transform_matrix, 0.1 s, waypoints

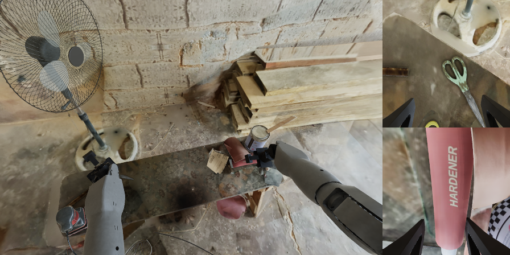R 646 -303 23, 23 17 -96, 96 13 25, 44. L 525 473 154, 39 47 -79, 77 -64 0, 70. Base. Camera 161 61 978, 60 0 -80, 0 -100 0
right matrix: -0.167 0.959 0.230 0.646 0.977 0.130 0.169 -0.303 0.132 0.253 -0.958 0.023; gripper: 0.044
left matrix: 0.509 0.766 0.392 0.525 0.602 -0.642 0.474 0.473 0.615 -0.005 -0.788 0.154; gripper: 0.070
base: 0.000 0.000 0.000

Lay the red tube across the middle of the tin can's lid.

right matrix: -0.172 0.957 0.232 0.649 0.976 0.133 0.173 -0.299 0.135 0.256 -0.957 0.023; gripper: 0.037
left matrix: 0.506 0.769 0.390 0.525 0.610 -0.639 0.469 0.473 0.610 0.000 -0.793 0.154; gripper: 0.072
